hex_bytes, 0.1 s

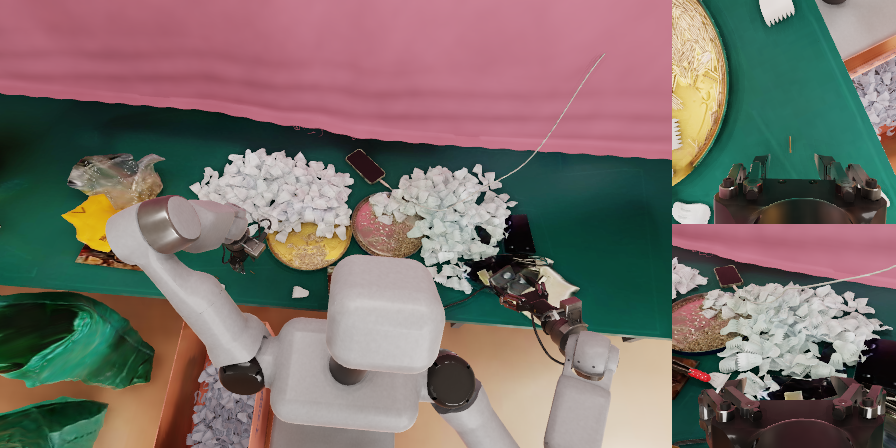R 510 1055 376, -25 58 78, 95 -1 31, 88. L -252 1181 461, 0 100 -1, -51 -1 -86, 47. Camera 1236, 2 89 46, 100 -2 0

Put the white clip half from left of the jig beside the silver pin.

80080080080080080000080C80B8197F98067FF767
